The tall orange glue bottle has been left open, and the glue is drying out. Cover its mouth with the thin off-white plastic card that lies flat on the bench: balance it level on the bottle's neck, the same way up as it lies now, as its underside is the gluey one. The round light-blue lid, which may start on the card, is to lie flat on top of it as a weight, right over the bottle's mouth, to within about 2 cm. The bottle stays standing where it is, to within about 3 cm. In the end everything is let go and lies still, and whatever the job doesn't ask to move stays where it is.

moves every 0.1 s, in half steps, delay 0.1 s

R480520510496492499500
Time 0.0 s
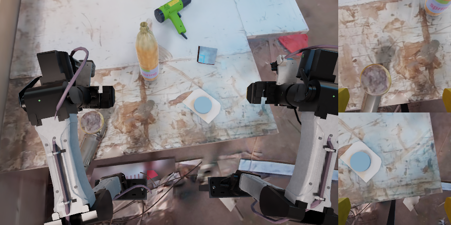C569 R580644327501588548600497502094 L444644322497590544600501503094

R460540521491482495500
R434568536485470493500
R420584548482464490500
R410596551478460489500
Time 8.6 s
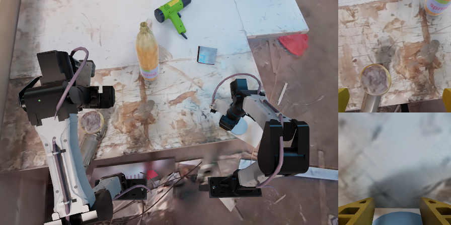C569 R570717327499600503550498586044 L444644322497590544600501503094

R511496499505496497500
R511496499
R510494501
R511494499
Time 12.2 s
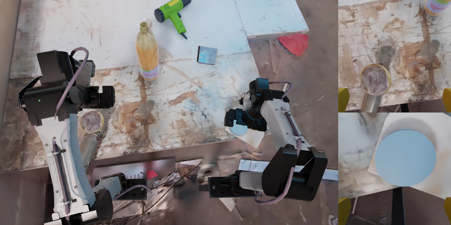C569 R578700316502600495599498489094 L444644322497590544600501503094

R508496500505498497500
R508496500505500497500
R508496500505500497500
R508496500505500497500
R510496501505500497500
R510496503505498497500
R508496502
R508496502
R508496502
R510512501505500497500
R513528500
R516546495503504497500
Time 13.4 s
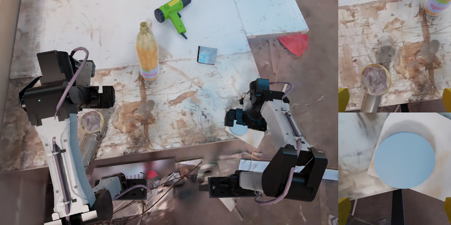C569 R578702317502600497599498489094 L444644322497590544600501503094

R519554491
R519554493
R516552495
R514540502
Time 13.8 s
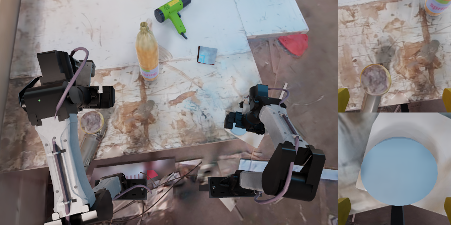C569 R580710317503600500599497487094 L444644322497590544600501503094

R512528508
R510518514
R509512519
R506508527
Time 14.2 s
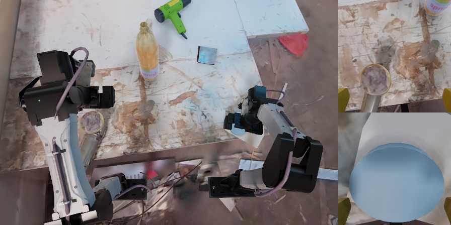C569 R581714317502600496599498487094 L444644322497590544600501503094

R504504535
R504498535
R506496529
R505494525
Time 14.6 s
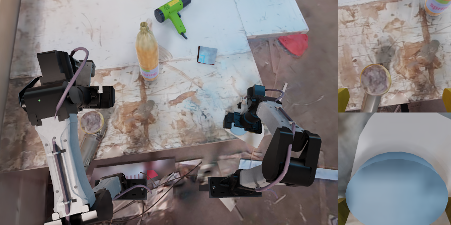C569 R581715318502600496599498487094 L444644322497590544600501503094

R504494522
R504494522
R504494522
R504494522
R504494522
R503496518
R503498509
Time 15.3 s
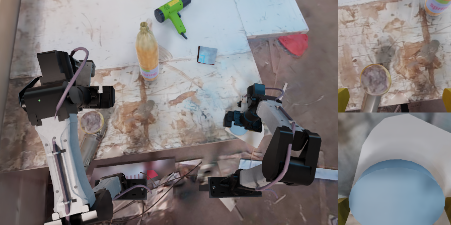C569 R581715321503600498599497487094 L444644322497590544600501503094

R501500504
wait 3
R501498504
hold
hold
